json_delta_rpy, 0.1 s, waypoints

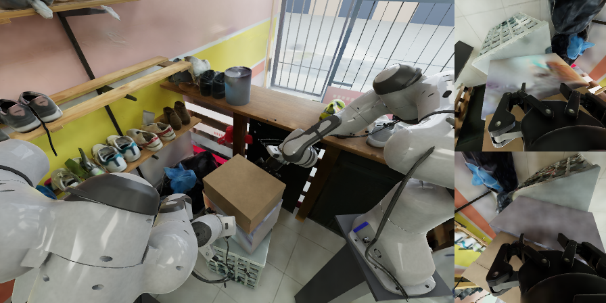R 406 -181 -204, -16 61 -78, -66 -66 -37, 88. L 191 20 -206, 53 -18 -83, 68 67 29, 88. Camera -235 0 624, 73 -3 -69, -6 -100 -2

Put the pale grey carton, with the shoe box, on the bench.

{"right": {"position": {"x": 7.4, "y": -10.4, "z": -22.0}, "rotation": {"roll": 0.9, "pitch": -1.8, "yaw": -1.9}, "grip": 0.99}, "left": {"position": {"x": 12.2, "y": 12.3, "z": -28.7}, "rotation": {"roll": -1.8, "pitch": 2.5, "yaw": -0.4}, "grip": 0.99}}
